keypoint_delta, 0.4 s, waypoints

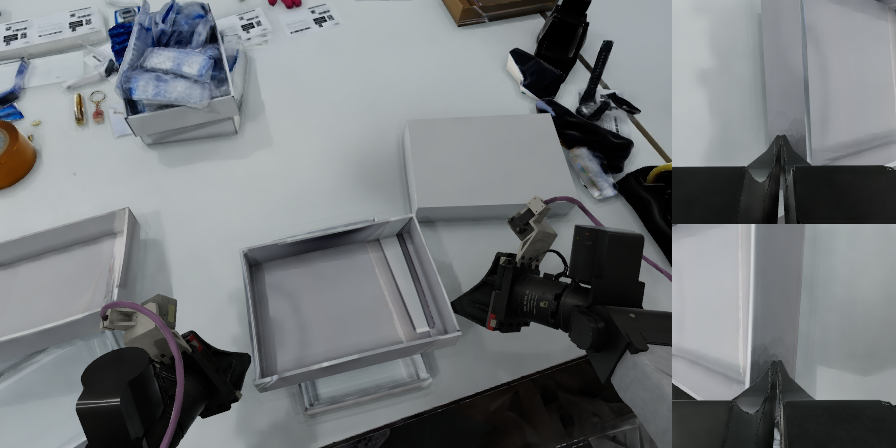R 175 596 198, -63 61 48, 75 63 20, 0. L -128 599 122, 26 58 77, 80 -57 16, 0. Camera 703, 0 88 48, 100 0 0

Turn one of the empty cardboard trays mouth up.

R494515494486498478484500477 L509501498533499483535502485
